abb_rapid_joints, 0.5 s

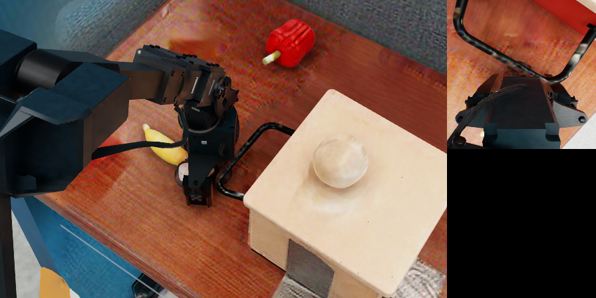R joints 16 19 28 2 41 70, 289 86 14, 2 0 -100, -82 -57 -1, 56. Camera 4 -192 638, 43 37 -82, 66 -75 0
MoveAbsJ [15.9,19.3,27.8,2.3,41.1,70.1], vmax, fine, tool0;
g_MoveTo 55.6;

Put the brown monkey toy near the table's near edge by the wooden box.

MoveAbsJ [15.9,19.4,28.1,2.3,40.8,70.1], vmax, fine, tool0;
g_MoveTo 37.9;
